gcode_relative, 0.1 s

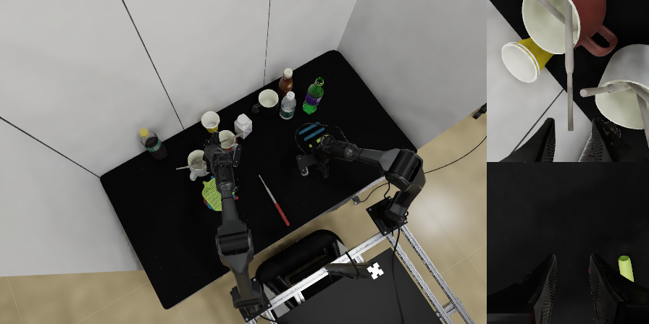R 291 -171 64, 2 -3 -100, 97 -22 3, 26. L 517 177 182, 58 1 -81, -66 59 -47, 28. Camera 85 254 1362, 26 -13 -96, -49 -87 -1

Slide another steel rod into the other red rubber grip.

T1 G91 G1 X3.2 Y-12.4 Z-6.5 A-0.9 B0.8 C3.4 S26.9
T2 G91 G1 X0.0 Y0.0 Z0.0 A0.0 B0.0 C0.0 S27.5
